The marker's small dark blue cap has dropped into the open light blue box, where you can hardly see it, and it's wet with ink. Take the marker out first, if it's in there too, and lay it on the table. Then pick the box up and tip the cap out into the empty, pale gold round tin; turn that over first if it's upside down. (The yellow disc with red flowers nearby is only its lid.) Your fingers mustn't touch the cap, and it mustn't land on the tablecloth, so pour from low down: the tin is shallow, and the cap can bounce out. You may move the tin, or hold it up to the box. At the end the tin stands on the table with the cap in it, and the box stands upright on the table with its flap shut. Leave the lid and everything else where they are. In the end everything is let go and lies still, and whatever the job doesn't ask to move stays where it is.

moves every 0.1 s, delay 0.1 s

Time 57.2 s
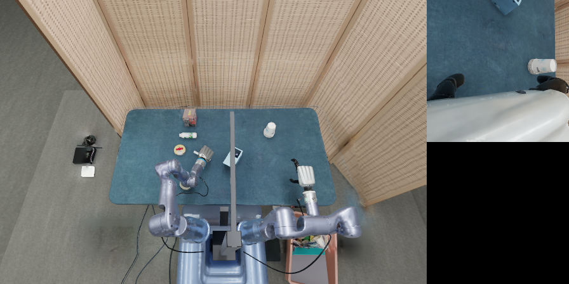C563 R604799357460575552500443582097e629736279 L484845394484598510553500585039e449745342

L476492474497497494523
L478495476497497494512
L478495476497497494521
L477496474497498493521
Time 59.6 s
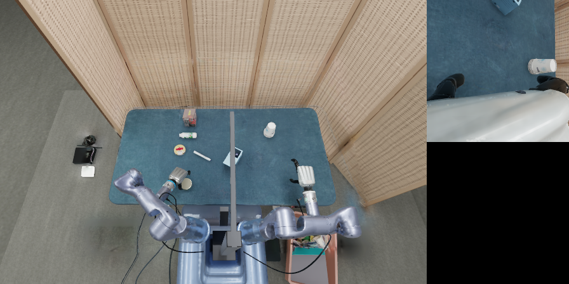C563 R604799357460575552500443582097e629736279 L454838355519598492542500591088e411738326

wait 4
L500507500
L500513500
L501516499
L502515499
L503512500
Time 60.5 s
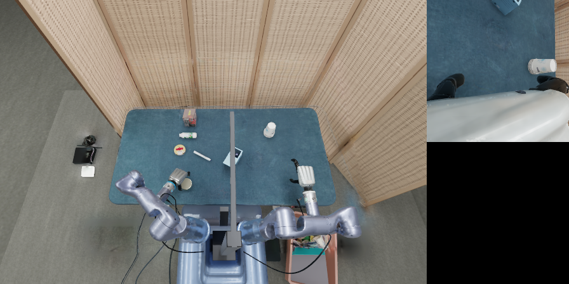C563 R604799357460575552500443582097e629736279 L454843355518598492542500591088e411742326

L503509500
L502508500
L501508500
L501508500
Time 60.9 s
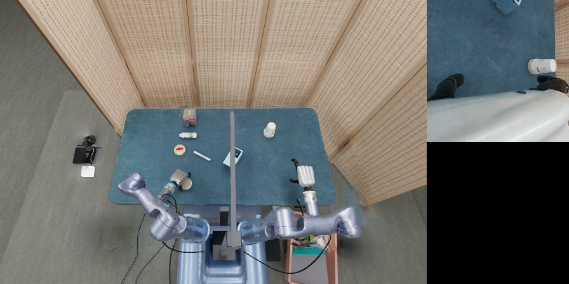C563 R604799357460575552500443582097e629736279 L454847355518598492542500591089e412746325

L502508500
L502506500
L501503500499500499460
L501501500500500499460
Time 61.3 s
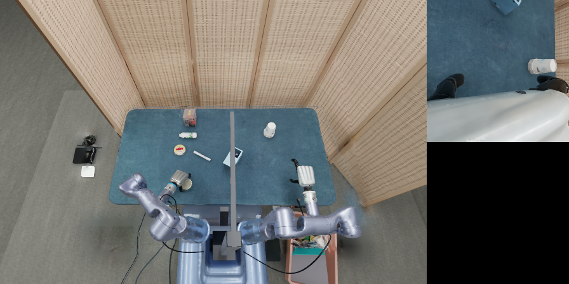C563 R604799357460575552500443582097e629736279 L454849354519598492542500591081e412748325

L501500501500500500460
L501500501500500500460
L501500501500500500460
hold
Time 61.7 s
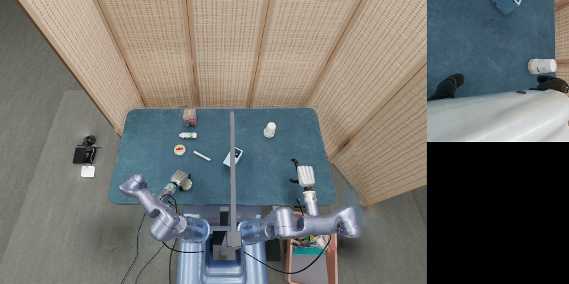C563 R604799357460575552500443582097e629735280 L454849354519598491542500591073e412747325

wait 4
R494500503497499504500 L503489502501500498490
R487500505494498507500 L507478504501500496490
R482500507492498510500 L513472510502501492490
R480500508491498511500 L518471513503501490490
R485500506494498508500 L513480509503501493490
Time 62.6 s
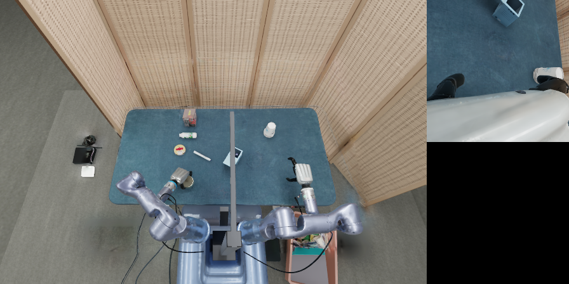C563 R599799359450574545505451587097e629732282 L459841357527596493542495591073e411743326

R485499506494498508500 L516482510503501491490
R483500508492498510500 L521480513504501488490
R483499508493497509500 L520481513504502489490
R483499507493497509500 L520482512504502489490
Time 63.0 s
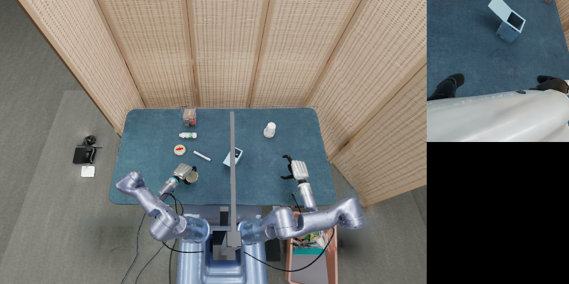C563 R592799362439570536508461592097e629727287 L466833361541591496541485590073e411741326

R482500508492498510500 L522480513504502487490
R483499507494498508500 L521482512504501488490
R483499507493498509500 L520482512504501489490
R481500508492498511500 L523480512503501487490
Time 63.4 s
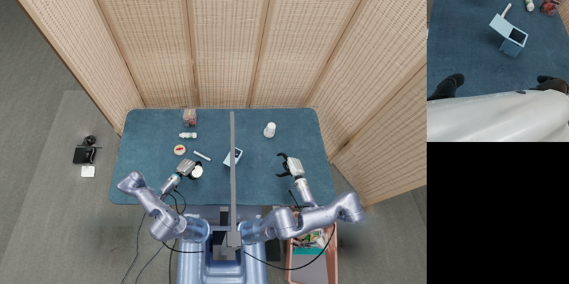C563 R586799365428564527511472595097e628724291 L475826367556583499539474588073e412743326

R483500507493497508500 L521482512504501489490
R483500507493497508500 L522482512504502489490
R482499508492498510500 L524480513504502487490
R484499507494498509500 L521481512504502489490
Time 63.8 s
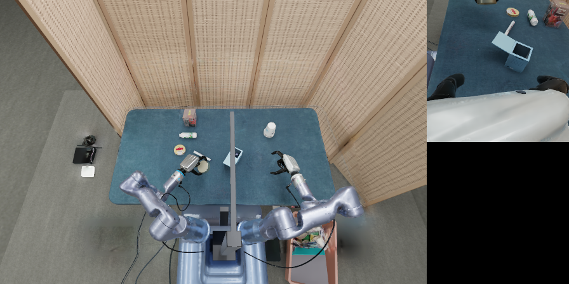C563 R578799368419555518511484598097e626721295 L484818372570571502535463586073e414747327

R484500507494497508500 L522482511503502488490
R482501508492497510500 L524480513504501487490
R483500508493497508500 L522482511504501489490
R484500508494497508500 L522481510503502488490
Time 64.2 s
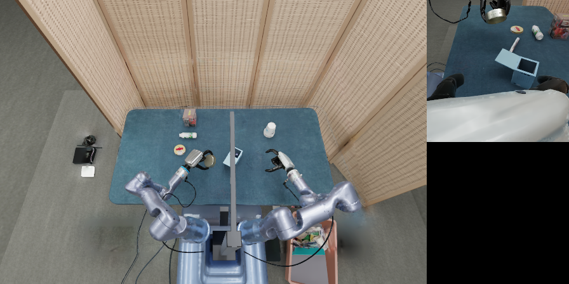C563 R571799370411544510509497599097e625720300 L493810377582558504529454584073e417751328

R483500508493498510500 L524479513504502487490
R484501506493497508500 L522482511504501489490
R482500507493497508500 L522482510503501488490
R480500509492497510500 L524480512504502486490
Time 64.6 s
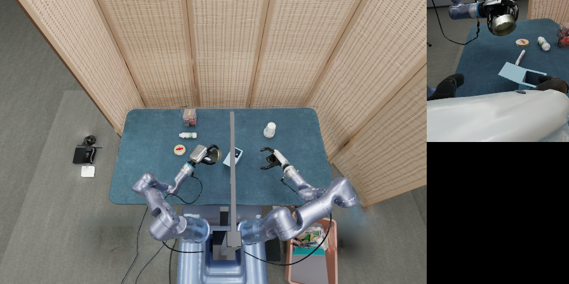C563 R565799373405532504507508599097e623720304 L502803382590543504522446581073e423757329

R483501507494497508500 L521483510504501490490
R482502507493497508500 L519486507503501491490
R477501509490497513500 L518484509503501489490
R474501510490496513500 L512490506502501494490
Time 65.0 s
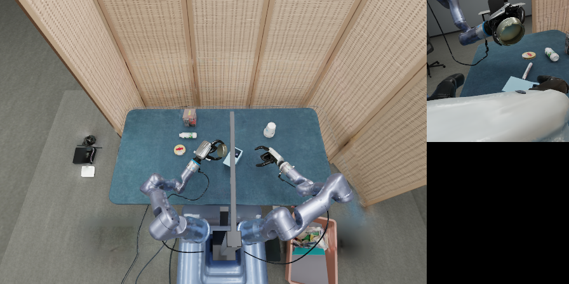C563 R557799377401515498501521598097e621722309 L510796387596527505513439578073e430762329

R475502510491496512500 L505497500
R475502510491495513500
R474503510490495513500
R474502510491496512500
